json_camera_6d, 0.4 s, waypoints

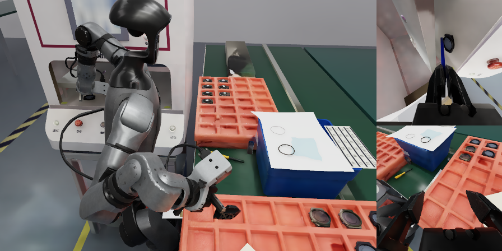R 76 150 543, 70 24 67, 49 52 -70, 80. L -442 -149 1092, -40 2 92, 0 100 -2, 5. Camera 606, 0 -83 -55
{"right": {"position": [0.076, 0.150, 0.543], "rotation": [0.519, -0.820, -0.242, 0.492, 0.518, -0.700], "gripper": 0.080}, "left": {"position": [-0.442, -0.149, 1.092], "rotation": [0.916, 0.012, 0.400, -0.003, 1.000, -0.023], "gripper": 0.005}}

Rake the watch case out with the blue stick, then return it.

{"right": {"position": [0.076, 0.150, 0.543], "rotation": [0.519, -0.820, -0.242, 0.493, 0.518, -0.699], "gripper": 0.080}, "left": {"position": [-0.449, -0.144, 1.096], "rotation": [0.917, 0.009, 0.400, -0.003, 1.000, -0.014], "gripper": 0.000}}
